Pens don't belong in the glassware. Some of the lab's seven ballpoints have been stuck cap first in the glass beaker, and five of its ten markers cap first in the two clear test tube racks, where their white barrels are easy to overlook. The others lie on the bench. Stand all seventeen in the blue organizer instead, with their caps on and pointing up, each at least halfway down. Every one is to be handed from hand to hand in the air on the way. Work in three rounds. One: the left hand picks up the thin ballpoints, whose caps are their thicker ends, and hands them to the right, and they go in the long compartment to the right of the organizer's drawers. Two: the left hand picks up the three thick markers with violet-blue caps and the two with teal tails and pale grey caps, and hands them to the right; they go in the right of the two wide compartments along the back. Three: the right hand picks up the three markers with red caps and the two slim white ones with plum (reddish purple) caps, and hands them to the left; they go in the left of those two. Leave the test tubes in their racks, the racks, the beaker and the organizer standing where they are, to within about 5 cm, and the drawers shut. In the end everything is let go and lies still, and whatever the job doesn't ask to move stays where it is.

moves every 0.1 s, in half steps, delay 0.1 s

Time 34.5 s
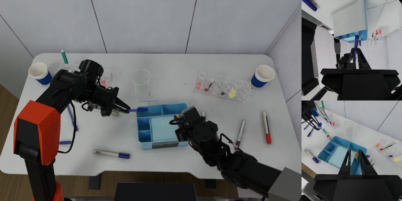C563 R522668321458541581587493548022 L481671327576564488525489596007

R485470487502502523506 L548440490499496473494
R479466487504502527500 L540448487499498479494
R475458488505502534500 L536454491499496482494
R471458487503502535500 L520470492500498489494
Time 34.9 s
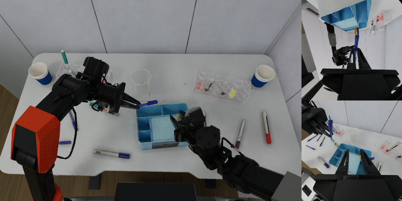C563 R518661319453530583588510547030 L491661327586551490519487597007

R471458487503504535500 L503484492503502494494
R471460487505504534500 L496492496
R471464487505502531500 L497494497
R479480490502500520500 L497494497
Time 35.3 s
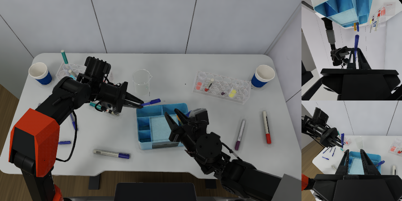C563 R513652317450515585584531544030 L493659326587548490519486597007

R482486492501500516500 L496494498
R486484494501502518500 L497494500
R485484493501500516500 L499496499
R486488494501500513500
